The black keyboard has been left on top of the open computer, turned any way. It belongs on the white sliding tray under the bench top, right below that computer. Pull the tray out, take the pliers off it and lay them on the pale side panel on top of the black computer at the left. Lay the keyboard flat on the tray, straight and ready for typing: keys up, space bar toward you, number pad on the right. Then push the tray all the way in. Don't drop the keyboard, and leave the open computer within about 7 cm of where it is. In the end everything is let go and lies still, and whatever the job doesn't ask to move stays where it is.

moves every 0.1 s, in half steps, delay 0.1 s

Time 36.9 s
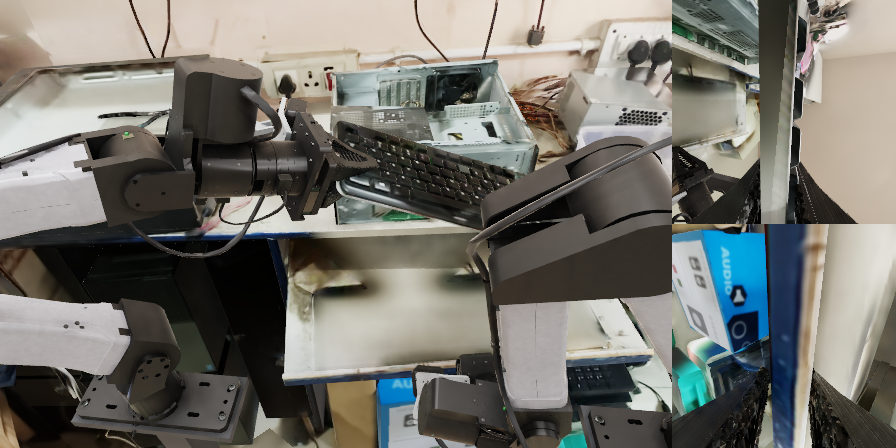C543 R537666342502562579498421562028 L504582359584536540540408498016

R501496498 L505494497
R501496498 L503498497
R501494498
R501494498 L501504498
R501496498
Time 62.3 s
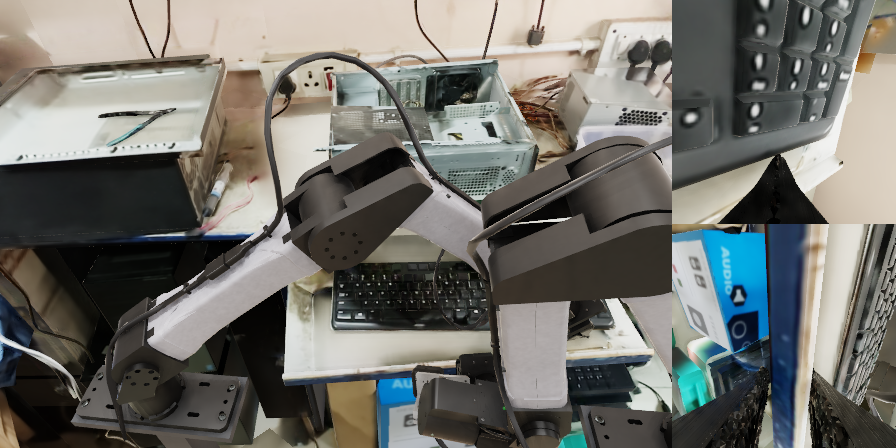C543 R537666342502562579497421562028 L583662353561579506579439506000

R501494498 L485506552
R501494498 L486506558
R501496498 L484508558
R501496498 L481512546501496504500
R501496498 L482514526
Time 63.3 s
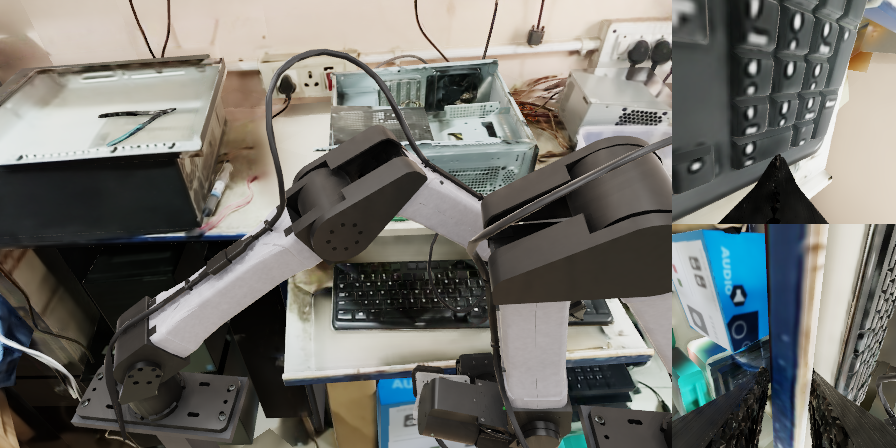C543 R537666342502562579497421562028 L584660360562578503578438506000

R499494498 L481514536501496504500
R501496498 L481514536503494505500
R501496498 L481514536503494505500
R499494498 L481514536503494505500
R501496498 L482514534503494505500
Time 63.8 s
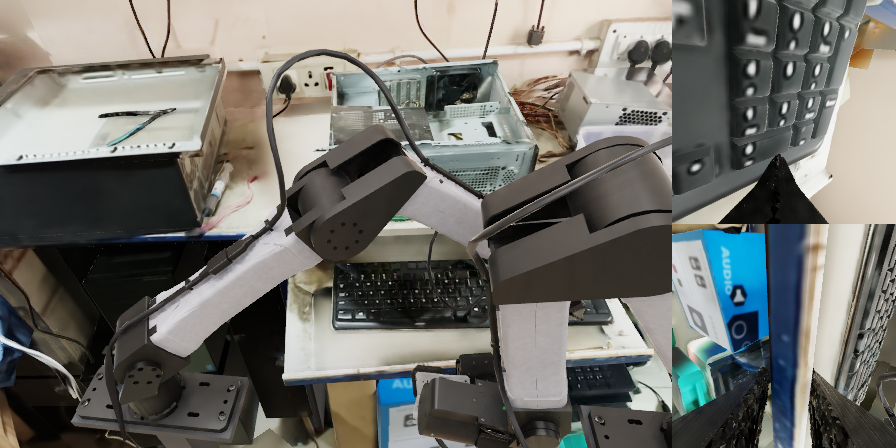C543 R537666342502562579497421562028 L584660360562578502578438505000

R501494498 L483516531503494505500
R499494498 L483516524505494505500
R501496498 L484518520505494505500
R501496498 L484518520504494507500
R501494498 L484518520504492507500
R501494498 L483518524507490506500
R501496498 L484518529509486507500
R501496498 L481520536513480506500
R501494498 L481520545517474505500
R501496498 L481522553523468507500
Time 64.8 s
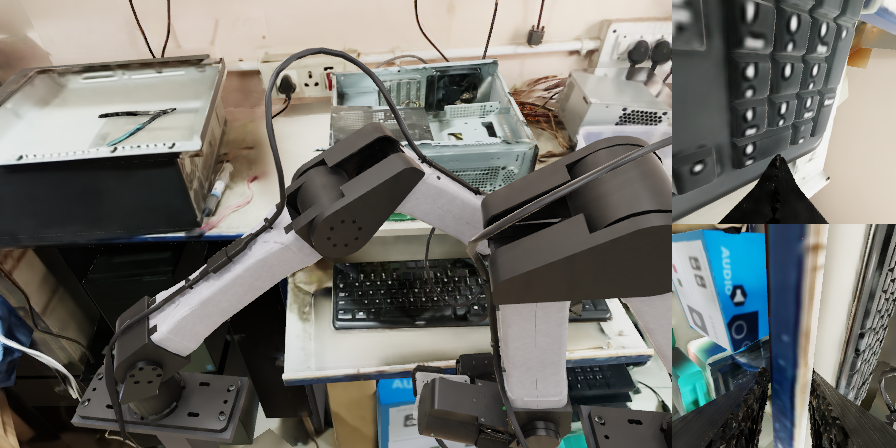C543 R537666342503562579497421562028 L583660362563578502578437505000

R501496498 L480522557525464507500
R501496498 L477524543519468507500
R501494498 L477526531515476506500
R501494498 L475508499507484506500
R501494498 L475490472502490507500
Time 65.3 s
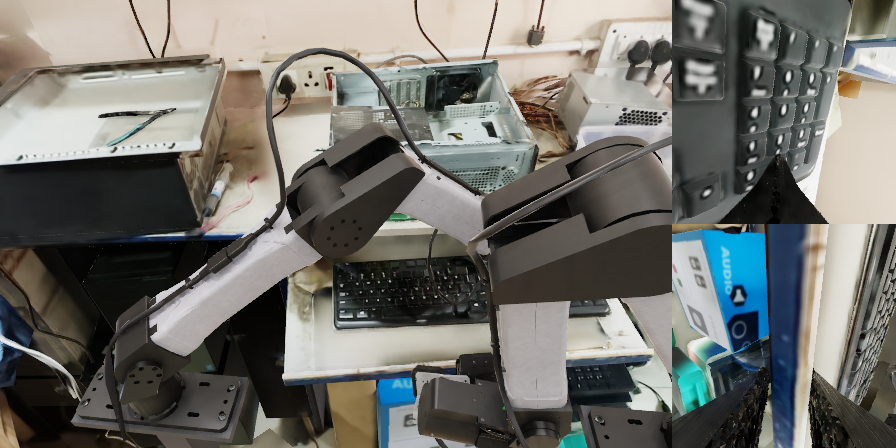C543 R537666342503562579497421562028 L583659370562576518576436509000

R501496498 L454454456501494504500
R499496498 L437418445499500504500
R501494498 L416386437494506498500
R501494498 L420358438493512488500
R501496498 L458370449495512482500
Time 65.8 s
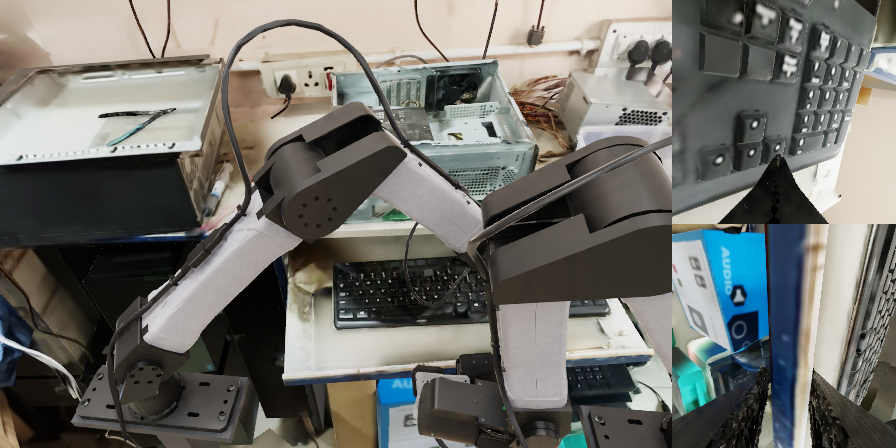C543 R537666342503562579497421562028 L569656366556580520580441511000

R501496498 L472382461496514476500
R501494498 L469404464494518476500
R501496498 L440422456493520481500
R501496498 L464420459493518479500
R501494498 L474408459495520474500
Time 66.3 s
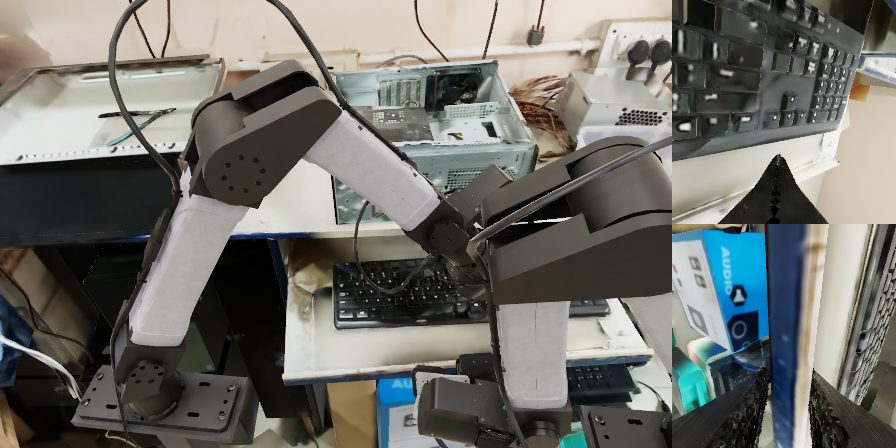C543 R537666342503562579497421562028 L554646366557580519579440512000

R501494498 L472406459496522472500
R501496498 L450410457495522474500
R499496498 L467418462496520476500
R501494498 L467418462497522474514
R501494498 L462422458497522474506
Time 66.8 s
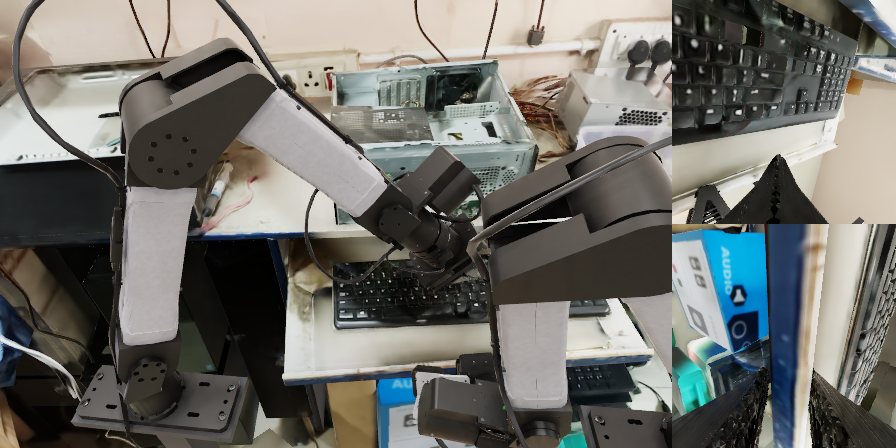C543 R537666342503562579497421562028 L542638366561577516577437511001

R501496498 L442424457495522474500
R501496498 L463428461497520474500
R501494498 L467428462497522474505
R499494498 L461432460497524474506
R501496498 L439434458497524474505
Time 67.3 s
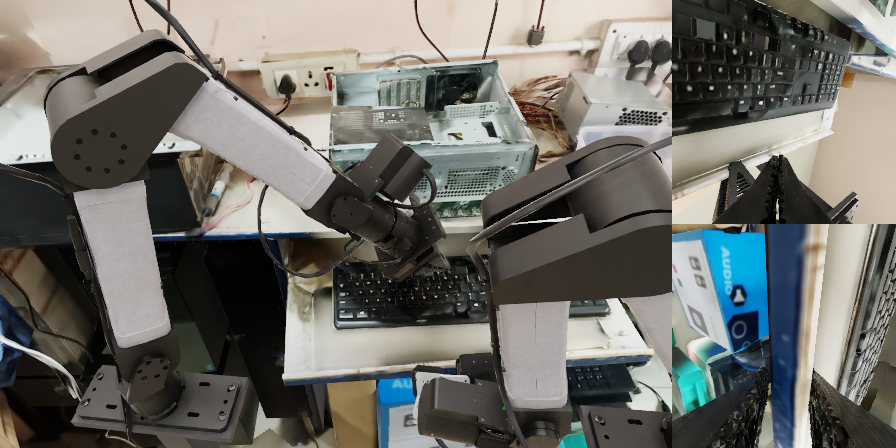C543 R537666342503562579497421562028 L529633366566574513574433510004

R501496498 L458438459498522477500
R499494498 L458442457498522477507
R501496498 L451450453498524479507
R501496498 L430456453495522480500
R501494498 L448458454497522481500
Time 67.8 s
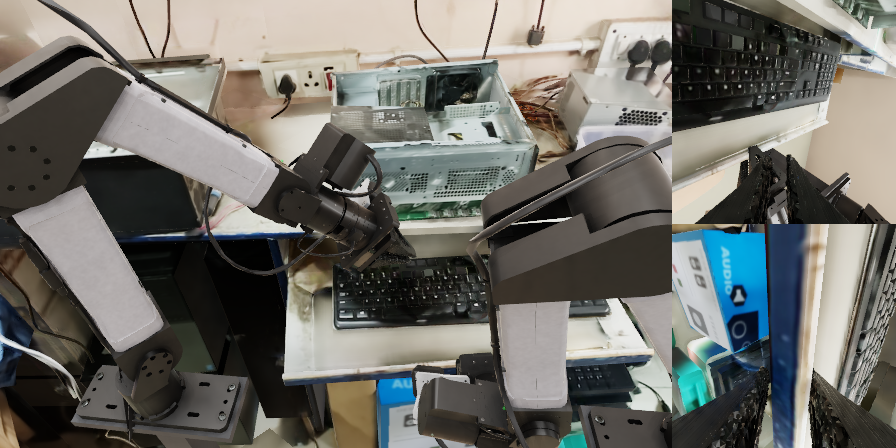C543 R537666342503562579497421562028 L515627367571570512569428508012

R501494498 L451462451497524481511
R501496498 L444468447495526482511
R501496498 L427470448495524482506
R501496498 L448470448497524482500
R501494498 L449472444497526482511
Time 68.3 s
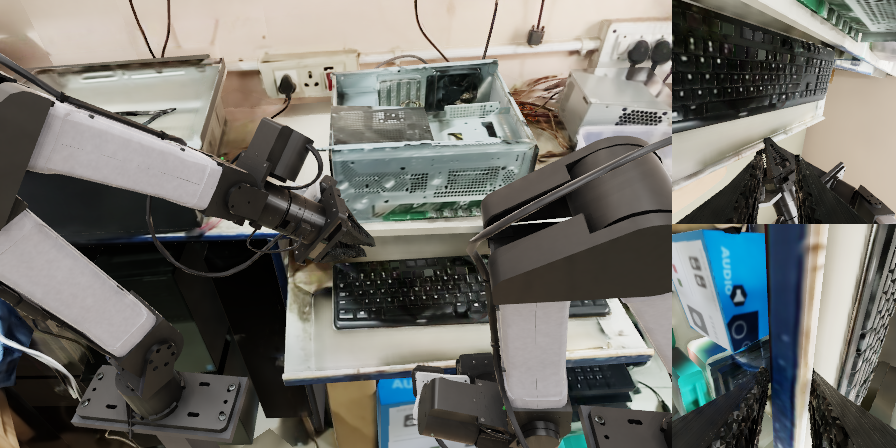C543 R537666342503562579497421562028 L500623369575565513565424508022

R501496498 L445476443495528482511
R501496498 L430476447495524482506
R501496498 L454478441495526482500
R501494498 L465480434495528482508
R499494498 L470482436495528482508
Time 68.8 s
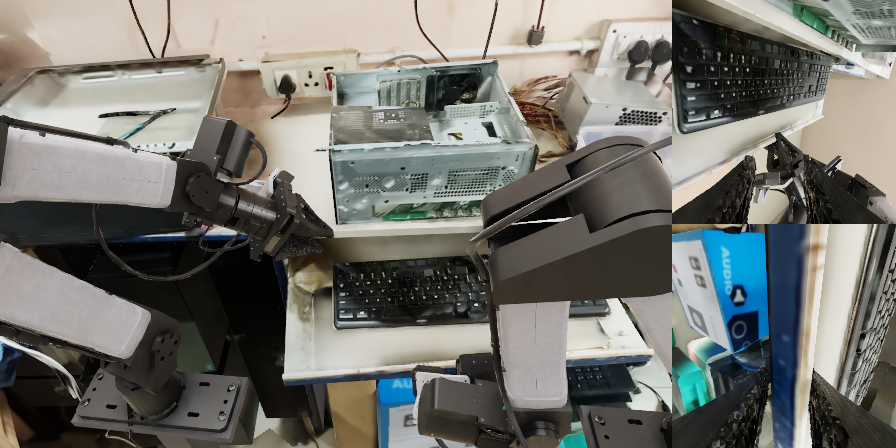C543 R537666342503562579497421562028 L486621370577562513562422507034

R501494498 L469480441495526482500
R501496498 L476478443497524481500
R501496498 L489474443497524481506
R501496498 L498470449500524479506
R499494498 L502468455500522479500
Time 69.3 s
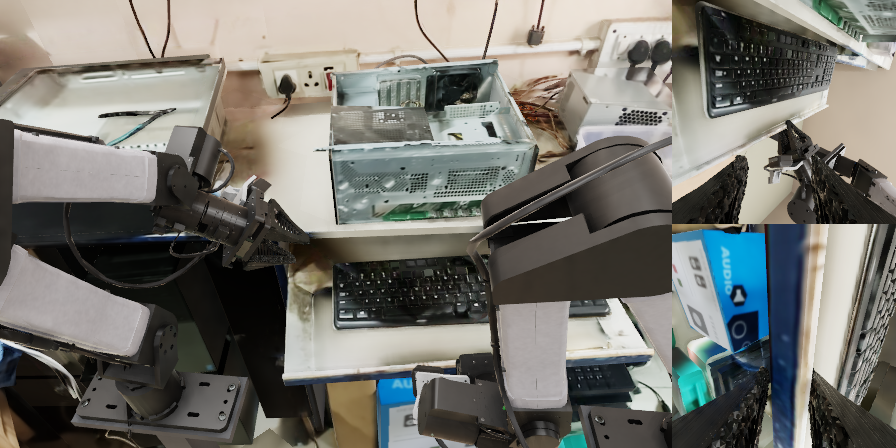C543 R537666342503562579497421562028 L476622368578561509561421506043

R501496498 L505466460500520479500
R501496498 L508466465499518481500
R501496498 L507466467499516481500
R501496498 L507466469499516481500
R501494498 L513468468499514481500
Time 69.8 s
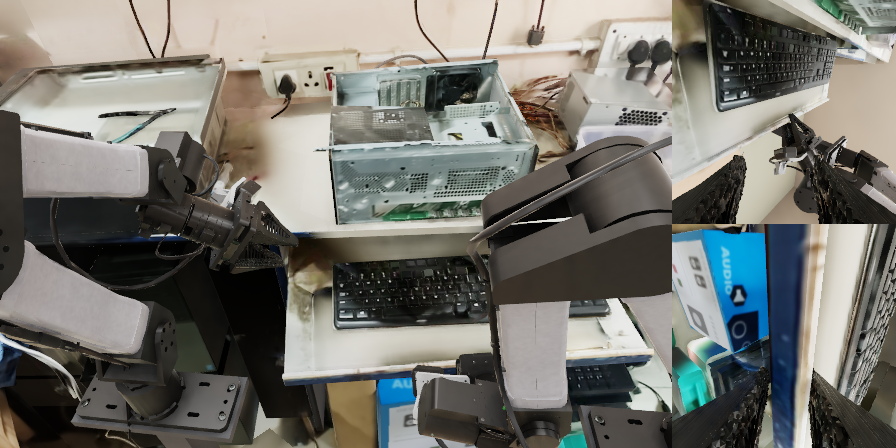C543 R537666342503562579497421562028 L472622366579560508560420504045

R501494498 L519468470499514481500
R501496498 L523468469499514481500
R501496498 L525468472497512481500
R501496498 L524468474497512481500
R501496498 L524468474497510481500
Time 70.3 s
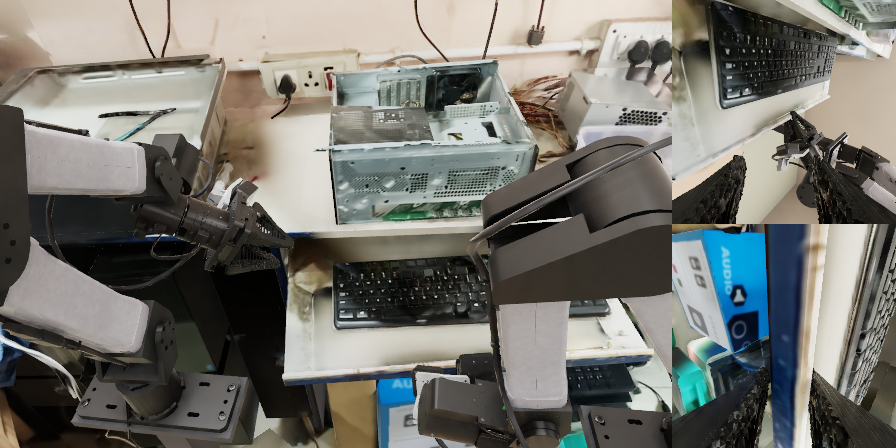C543 R537666342503562579497421562028 L471622366580560506560420502045

R501496498 L521470477499510483500
R501496498 L517474484500506485500
R501496498 L513480489501506490500
R501496498 L510486494502504494500
R499496498 L505494497
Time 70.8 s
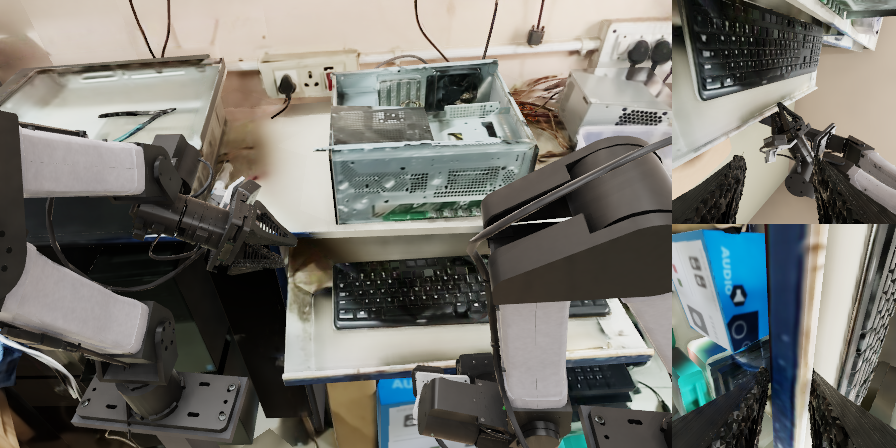C543 R537666342503562579497421562028 L474618363584554503554416502045

R501494498
R501494498
R501496498
R501496498
R500494515
R500494531
R498496558
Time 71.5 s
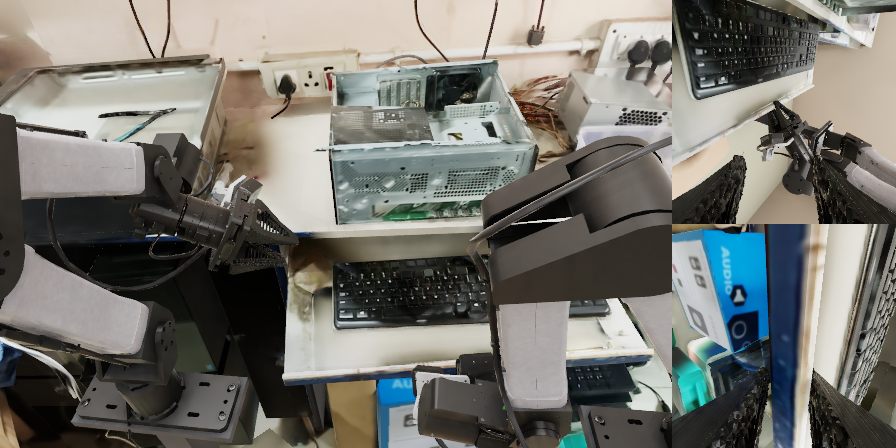C543 R537666343503562579497421562028 L474618363585553502553415501045

R498496582
R495496576
R496496580504494501490
R497496584506494502490
R496496588506496502490
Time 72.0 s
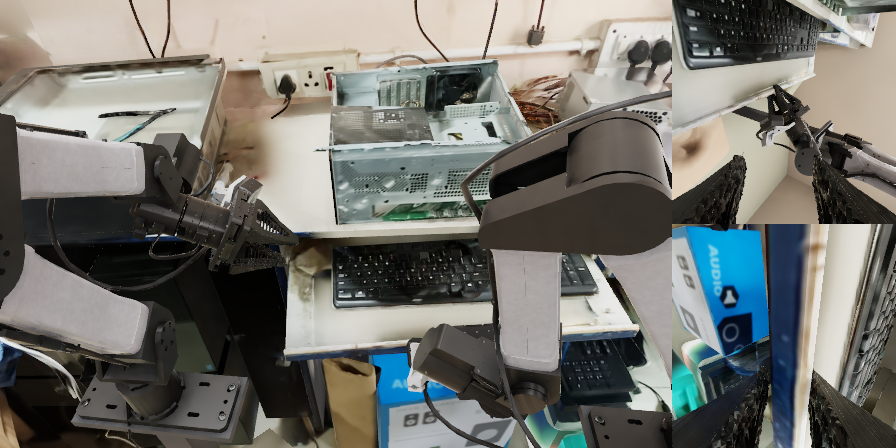C543 R537666355503564577497423564028 L474618363585553502553415501045

R494496596506496502490
R495496598506496502490
R494496594506496502490
R496498596506496502490
R495498598506496502490
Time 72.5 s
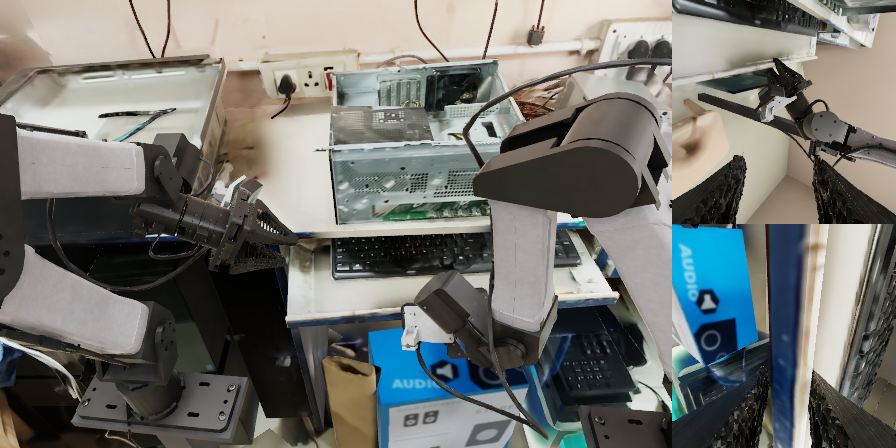C543 R536666371502564577497423564028 L474618363585553502553415501045

R494498579506496502490
R494500571506496502490
R496500565506498502490
R496500567506498502490
R496500567506498502490
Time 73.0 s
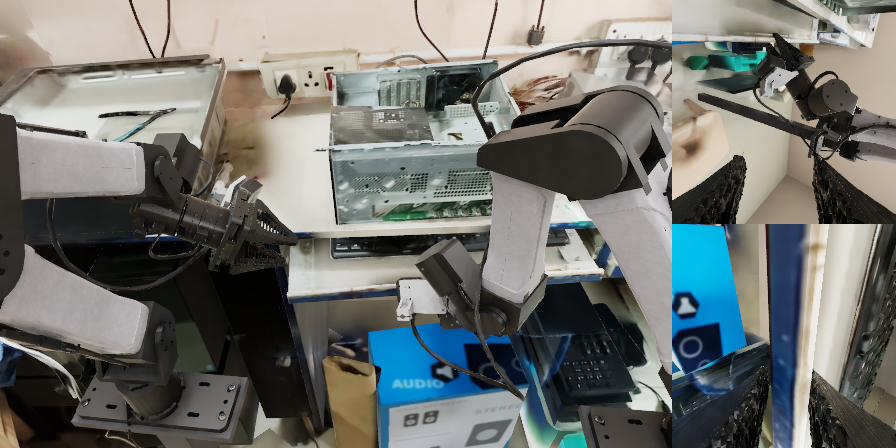C543 R536666383502564577497423564028 L474618363585553502553415501045

R494502557506496502490
R496502545506498502490
R496502536
R497502534
R496502536506498502490
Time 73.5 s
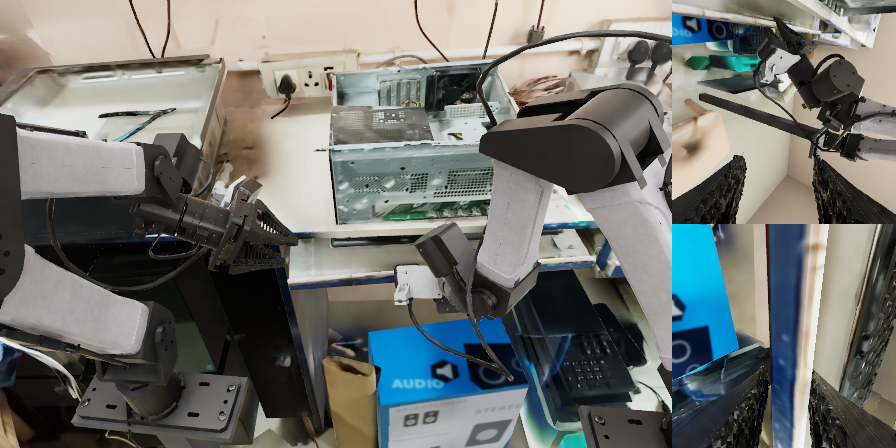C543 R535666390502564577497423564028 L474618363585553502553415501045

R495502532506498502490
R495502532
R495502534
R496502530
R495502534506498502490
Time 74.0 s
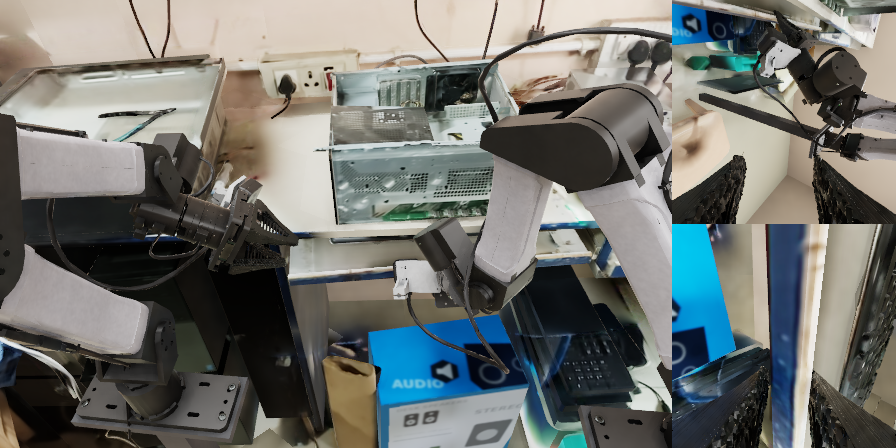C543 R535666393502564577497423564028 L474618363585553502553415501045

R495502534506498502490
R495502532506498502490
R497502526506498502490
R496502522506498502490
R496502520506498502490
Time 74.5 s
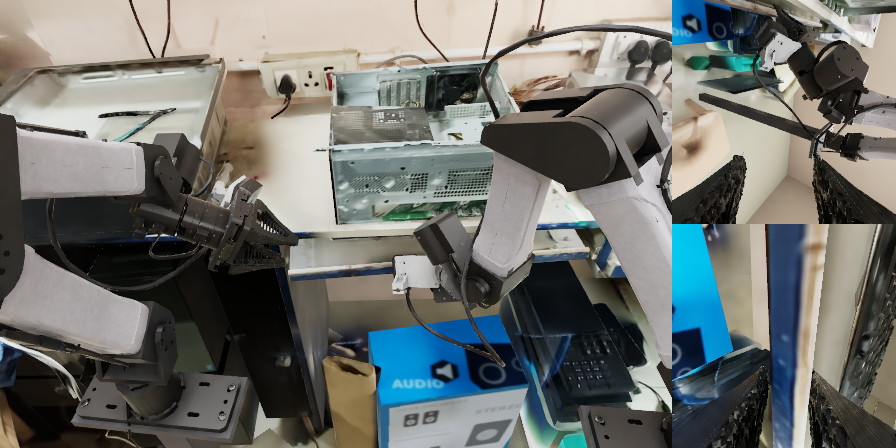C543 R535666396503564577497423564028 L474618363585553502553415501045

R497502518506498502490
R497502518506498502490
R497502518506498502490
R497502518506498502490
R497502518506498502490
R497502524506498502490
R496502530506498502490
R496502536506498502490
R495504540506498502490
R497504534506498502490
R497502534506498502490
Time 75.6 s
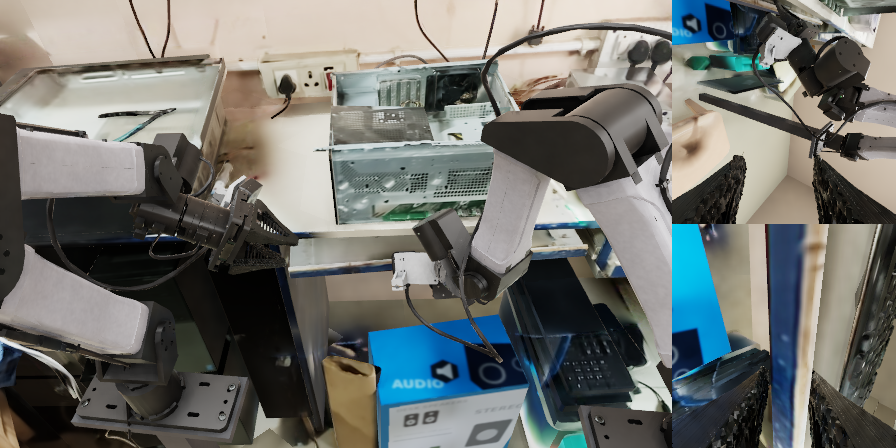C543 R535666397503564577497423564028 L474618363585553502553415501045

R500500500500500500490
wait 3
R503502503500500500521
R501502502500500500521
R500502500500500500519
hold
hold
